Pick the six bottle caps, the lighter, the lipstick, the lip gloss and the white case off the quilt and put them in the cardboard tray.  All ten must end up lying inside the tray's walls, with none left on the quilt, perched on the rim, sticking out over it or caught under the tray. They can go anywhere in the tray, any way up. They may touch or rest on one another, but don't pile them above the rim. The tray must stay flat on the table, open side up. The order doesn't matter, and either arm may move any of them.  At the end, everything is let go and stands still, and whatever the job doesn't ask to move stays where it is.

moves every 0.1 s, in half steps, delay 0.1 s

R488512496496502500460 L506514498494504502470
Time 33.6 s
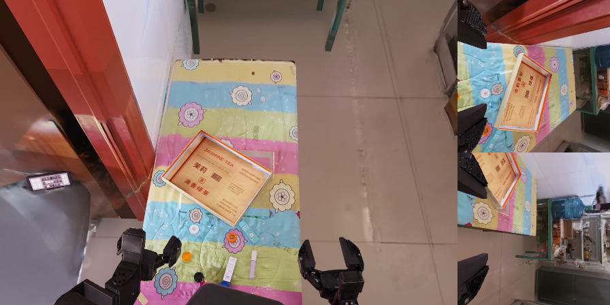C561 R563761334491526596600501509082e571738187 L453765335517560578598499479082e424752220

R474524495489504500460 L511528495489508505470
R444546490479506502461e520512518 L521552494478514509474
R426558487475508502474e519524531 L530572490470520512486e442496586
R410568485470506501491 L533580491469524513500
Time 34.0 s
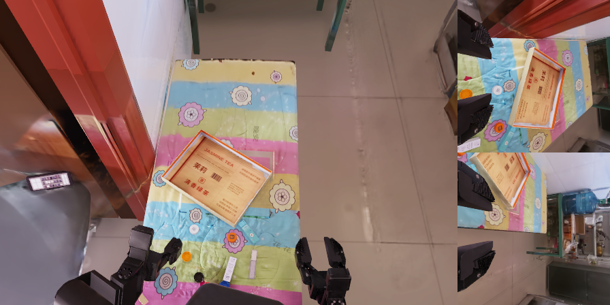C561 R559767333496535594600501504049e572739188 L455772334518568571597501474056e423753226

R408568486470508501500 L531586487465524514500
R407568488471510503500e457544554 L534588488466524516500e447474599
R406572486469508504500e455540559 L536590488467524514500e464474597
R411574489470508501500 L530586488470522512500
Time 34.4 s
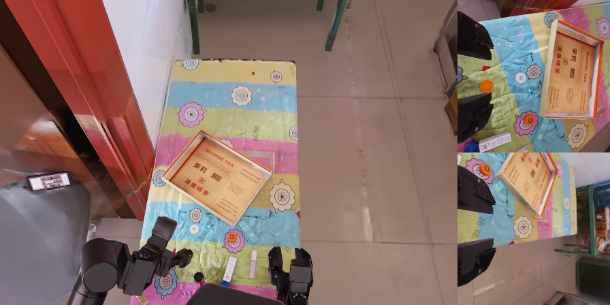C561 R540785328503557582600502495041e565748198 L463791331521586547590502457053e410749247

R412574486470510501500 L528580489472520511500
R419574486472508501500e485530569 L517556495482512509500e492484555
R434570492476506499500 L510536498491508506500e483480533
R460552497485504500500 L502518499
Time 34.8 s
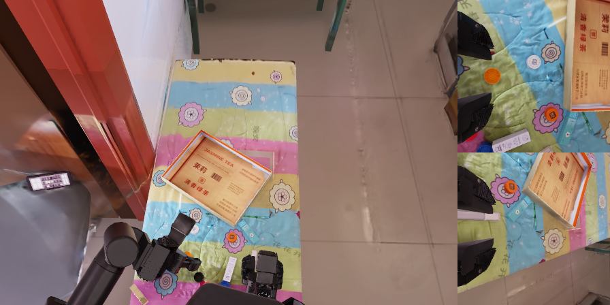C561 R524800325508573568599501488041e556754210 L468805329519594530585500447053e408746260

R476536499491502499500 L498506501
R489518500e511506517 Le481486508
R494506502e512504508 Le483486507
hold
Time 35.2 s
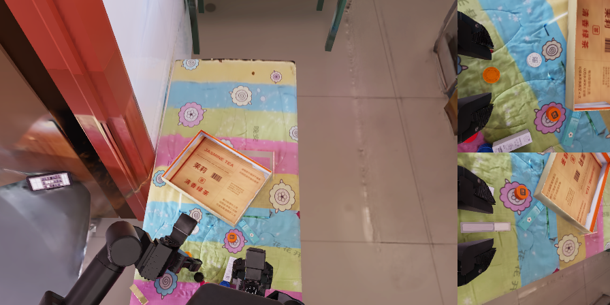C561 R519806324509577563599500486041e556756215 L468807329519594529584500446053e406744262

hold
hold
hold
hold
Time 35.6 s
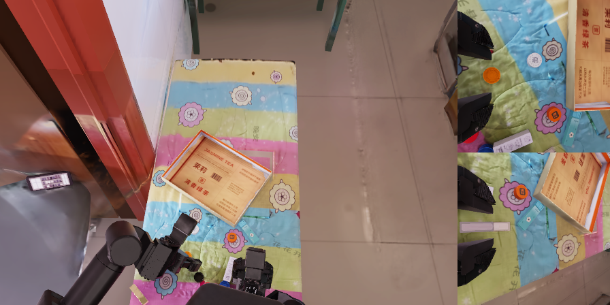C561 R519806325509577563599500486041e557756216 L468807329519594529584500446053e405744262

hold
hold
hold
R500514500502498499500 L500516500
R500530500 L498530501
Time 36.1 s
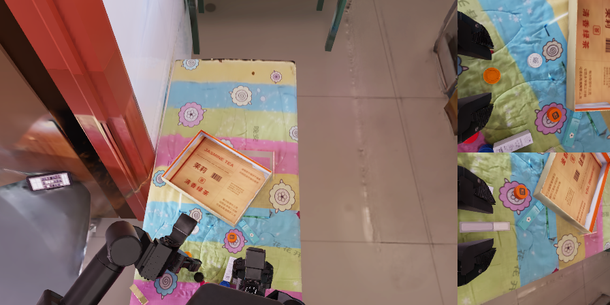C561 R519806325509577563599500486041e558756216 L468807329519594529584500446053e405743262

R500536496 L497534497
R498530496e542504519 L497530497e473478509
R499520498498498501484e549506525 L499520498500498500484e471474514
R503510503500498500484 L495510498498500501484
